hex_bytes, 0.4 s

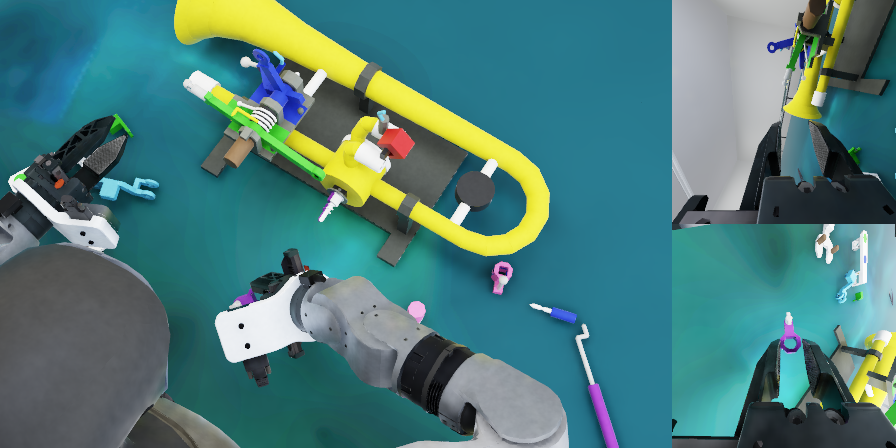R -79 884 256, -53 78 33, -28 -53 80, 22. L -229 811 409, 64 0 77, 16 98 -13, 29. Camera 949, 0 93 36, 100 0 0

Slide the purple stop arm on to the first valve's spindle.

71E8767C85845E369AF44800800800800800800A42
